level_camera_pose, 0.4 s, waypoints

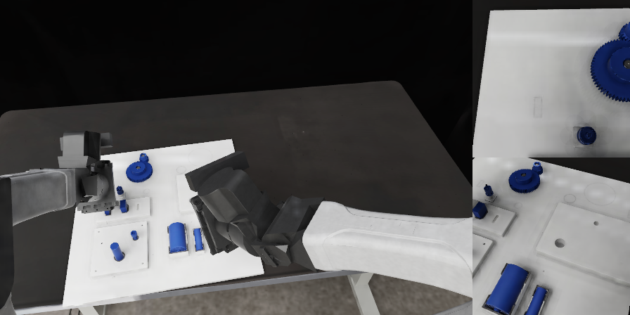R -34 588 370, -42 62 67, 85 1 52, 34. L -288 675 485, -14 78 61, 98 3 18, 7. Camera 707, 0 73 68, 100 1 0
R492647342458562567585501552034 L428669371486578561598503518007

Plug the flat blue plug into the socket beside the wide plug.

R492647342458562566585501553034 L428671369487571569598501517000
